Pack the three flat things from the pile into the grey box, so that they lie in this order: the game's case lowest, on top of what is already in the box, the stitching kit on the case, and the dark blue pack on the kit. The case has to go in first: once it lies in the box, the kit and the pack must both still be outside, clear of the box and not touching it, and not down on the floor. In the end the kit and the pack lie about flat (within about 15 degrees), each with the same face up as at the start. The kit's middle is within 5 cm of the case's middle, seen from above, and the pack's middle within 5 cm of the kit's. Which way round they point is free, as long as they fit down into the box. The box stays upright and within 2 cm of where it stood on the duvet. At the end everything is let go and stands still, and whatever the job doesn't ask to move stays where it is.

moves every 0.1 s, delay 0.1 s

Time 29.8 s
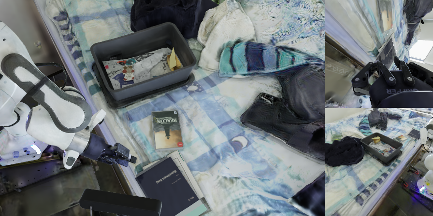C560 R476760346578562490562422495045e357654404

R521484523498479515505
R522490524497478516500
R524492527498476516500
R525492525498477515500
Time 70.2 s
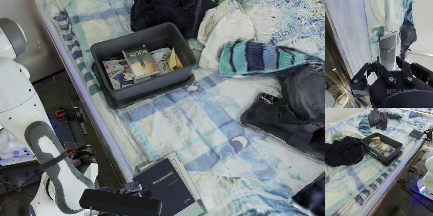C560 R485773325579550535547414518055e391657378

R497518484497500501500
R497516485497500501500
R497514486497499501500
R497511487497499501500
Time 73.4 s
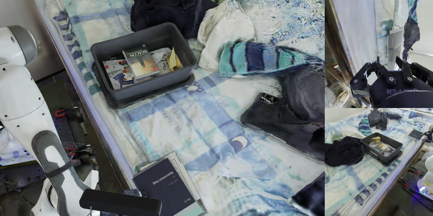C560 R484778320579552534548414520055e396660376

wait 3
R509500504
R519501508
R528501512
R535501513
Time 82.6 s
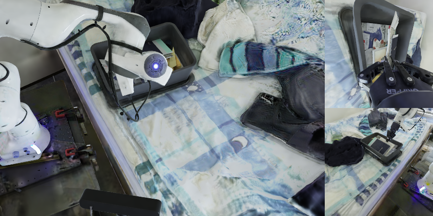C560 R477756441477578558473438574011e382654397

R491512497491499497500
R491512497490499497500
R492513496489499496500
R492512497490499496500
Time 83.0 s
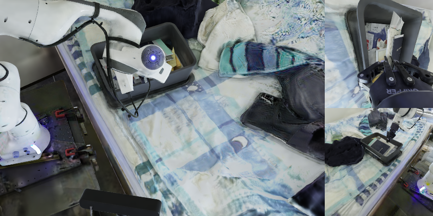C560 R477758440480584551471446579011e380654397

R491510498493499497500
R490507499495499499500
R490506499497499500500
R491505499
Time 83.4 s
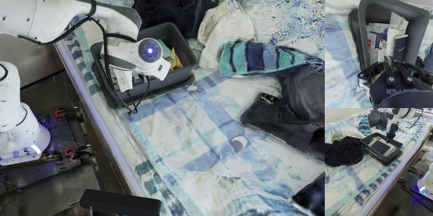C560 R477760439482587545470451582011e379653397

R491505499
R491505499
R492505500
R494503501
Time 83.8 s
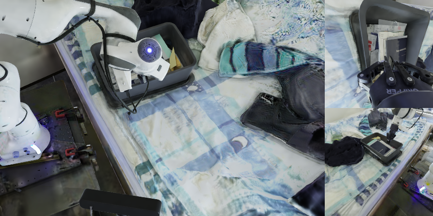C560 R476761439481588544470452582011e378653397

R497501500
hold
hold
R500507504496500498512
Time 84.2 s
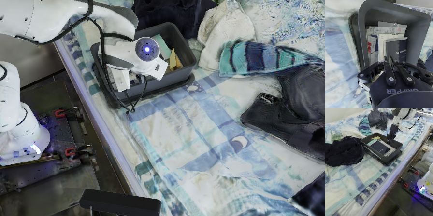C560 R475761439482588544469453583011e377653397

R498514508491500496512
R495516513488500495525
R493515517487500495516
R495500510491500497519
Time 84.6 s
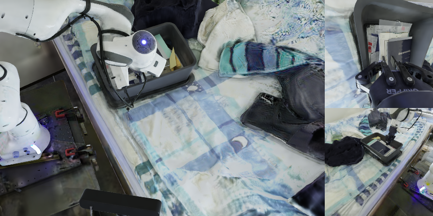C560 R474765442486593534467463587031e376653398

R498487502495500498511
R501473496499500499505
R502464494
R499452497
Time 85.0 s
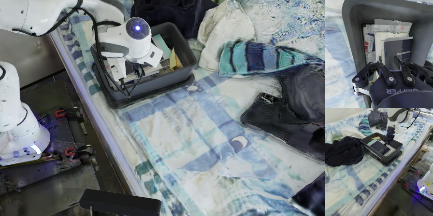C560 R474762443489595530466468588044e373653398

R498443500500500503500
R498436503500500503500
R498434504500500504500
R497434505500499504500
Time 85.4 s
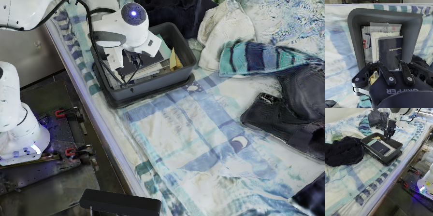C560 R474745445490595530466468589044e366653396

R498435505500499504500
R499455502500499504500
R501473500500499504500
R501490498500499504500
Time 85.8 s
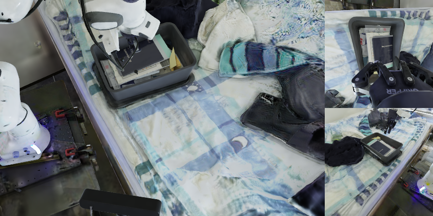C560 R473729446491595531466468589044e362653396

R501498497500499504500
R501500497500499504500
R501500498500499504500
R502499499500499504500
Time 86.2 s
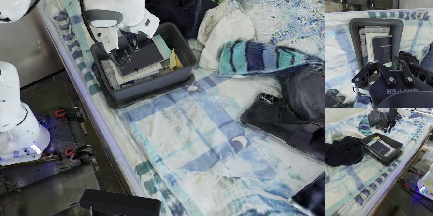C560 R472729446490595531467468589044e362653396

R504499501
R504499502
R503500502
R501500502
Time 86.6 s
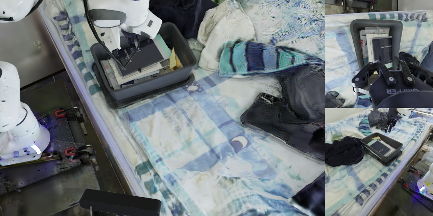C560 R473729446487594530468467589044e364653396

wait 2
R498499500
R498499500
R498499500
R498499500
R498499500
R498499500
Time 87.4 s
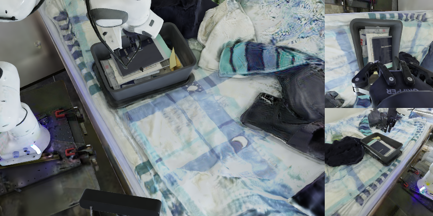C560 R473729446486594530467467589044e365653397

R498499500
R498499500
hold
hold
R499502499
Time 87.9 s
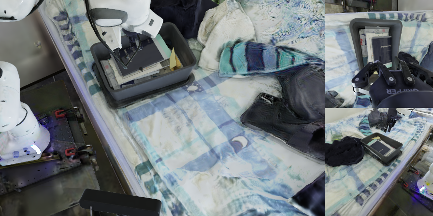C560 R473728446487594531467467588044e365653397

R499502499
R499502499
R499502499
hold
hold
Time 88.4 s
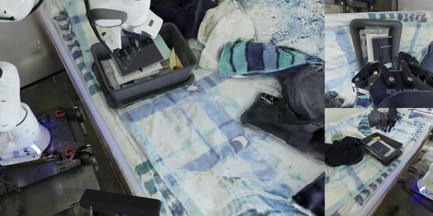C560 R473729446486594531467467588044e365653397

hold
hold
hold
hold
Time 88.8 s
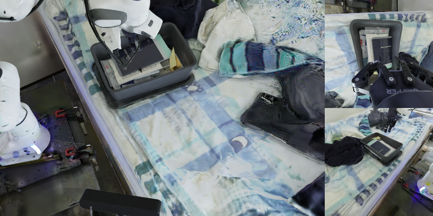C560 R473729446486594531467467588044e364653396

hold
hold
hold
hold
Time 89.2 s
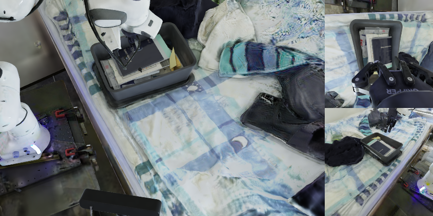C560 R473729446486594531467467588044e364653396

hold
hold
hold
hold
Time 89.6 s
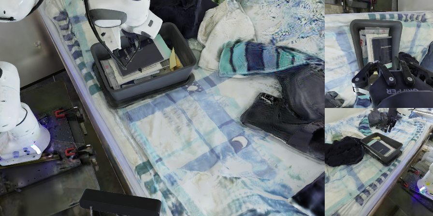C560 R473729446487594531467467588044e364653396

done
